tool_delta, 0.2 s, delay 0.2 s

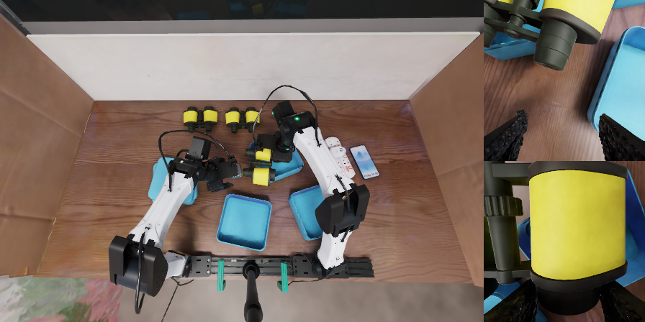R 124 741 329, -13 99 7, 13 -5 99, 48. L -55 745 239, 54 83 14, 17 6 -98, 58. Camera 898, -1 93 38, 100 1 0

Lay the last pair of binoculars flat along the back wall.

R514492519509503484457 L511503513493502502499
